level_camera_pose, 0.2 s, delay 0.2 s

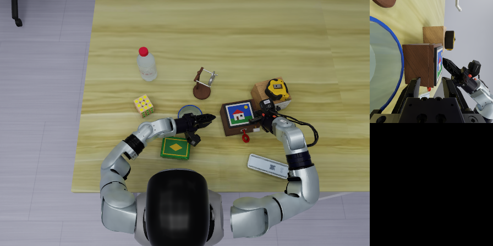R 255 893 372, -23 71 66, -95 -1 -32, 0. L 99 894 345, 92 26 28, 25 -97 5, 36. Camera 975, 1 94 35, 100 -2 0
R564723343477571566405499468000 L525724336592526528525403505036

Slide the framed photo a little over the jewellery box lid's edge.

R564723343464573557416500446000
